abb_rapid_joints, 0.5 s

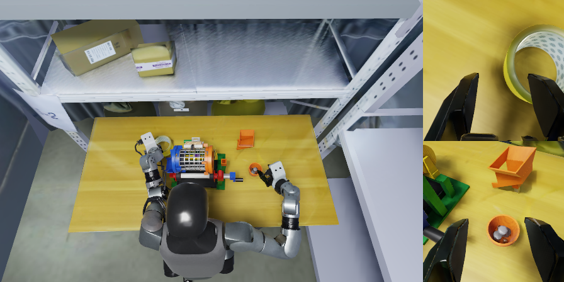R joints 3 -59 -39 -18 47 47 46, 275 -283 177, 77 40 -51, 44 -90 -3, 49. L joints -65 12 28 18 -27 76 45, 410 225 83, 56 28 -78, 46 -89 1, 45. Camera -82 -38 1116, 46 -2 -89, 0 -100 2
T_ROB_R: MoveAbsJ [3.3,-59.0,-39.0,-17.5,46.6,46.9,45.8], vmax, fine, tool0;
T_ROB_R: g_MoveTo 49.1;
T_ROB_L: MoveAbsJ [-64.9,11.6,28.2,18.5,-27.4,75.6,45.3], vmax, fine, tool0;
T_ROB_L: g_MoveTo 45.4;

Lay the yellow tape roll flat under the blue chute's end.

T_ROB_R: g_MoveTo 50.5;
T_ROB_L: MoveAbsJ [-65.2,11.9,26.0,22.0,-26.6,71.5,43.4], vmax, fine, tool0;
T_ROB_L: g_MoveTo 45.8;
